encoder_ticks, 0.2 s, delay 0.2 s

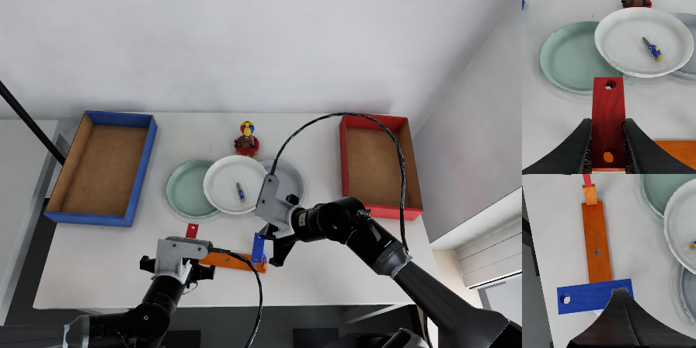R joints 36 83 -63 27 53 -49, 221 -31 181, 10 51 -85, 96 -26 -5, 0. L joints -81 61 -28 68 59 -111, 203 135 146, 79 -10 -61, -12 -99 1, 24. Camera -3 1 850, 48 -3 -87, 1 -100 3
2455,2987,1331,2353,2654,1494,0,1124,2745,1728,2821,2714,791,24

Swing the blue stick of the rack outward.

2521,3054,1240,2323,2638,1539,0,1123,2745,1737,2827,2711,780,0
